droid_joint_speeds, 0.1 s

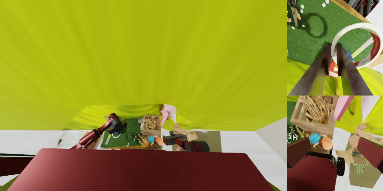R joints 86 -94 -95 -113 -1 78 -7, 369 -228 214, 52 9 -85, 18 -98 0, 92. L joints -98 -88 137 -95 -7 100 102, 433 242 128, 1 0 -100, -50 87 -1, 9. Torso joints 348. Base. Camera 91 -1 965, 73 1 -68, 2 -100 1

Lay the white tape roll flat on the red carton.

[0.00, 0.00, 0.00, 0.00, 0.00, 0.00, 0.00, 0.00, -0.12, -0.01, -0.04, 0.04, -0.03, 0.01, 0.02, 0.98, 0.000, 0.000, 0.000, 0.00]
